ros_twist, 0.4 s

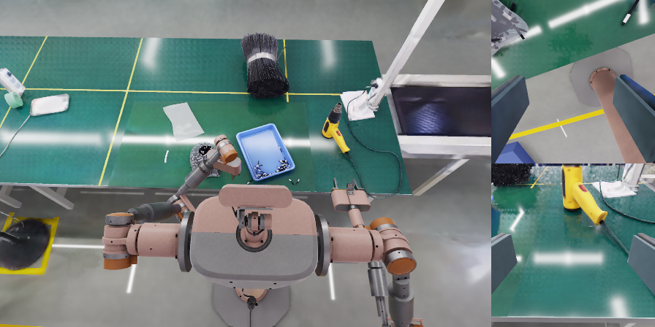R 375 -410 145, 94 1 -35, 0 -100 -1, 78. L 397 128 143, 0 0 -100, -34 -94 0, 60. Camera -189 6 1354, 47 3 -88, 3 -100 -1

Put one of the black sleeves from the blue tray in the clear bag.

right_twist: {linear: {x: 0.000, y: 0.000, z: 0.000}, angular: {x: 0.00, y: 0.00, z: 0.00}}
right_gripper: {position: 0.078}
left_twist: {linear: {x: 0.014, y: -0.214, z: -0.060}, angular: {x: -0.05, y: 0.02, z: -0.73}}
left_gripper: {position: 0.059}
